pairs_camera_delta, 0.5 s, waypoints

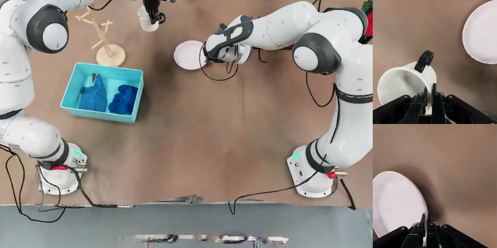R 108 -323 1292, -36 20 91, 84 50 23, 5. L -157 -486 1198, -8 29 95, 53 82 -20, 8. Camera 1094, 1 -39 -92

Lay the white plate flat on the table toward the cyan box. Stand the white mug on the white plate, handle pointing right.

R: position x=-1 y=+1 z=+4 rotation rx=+0.0 ry=-0.7 rz=+0.7 grip=+17 | L: position x=-2 y=-7 z=-5 rotation rx=+1.4 ry=-0.5 rz=+0.8 grip=-8
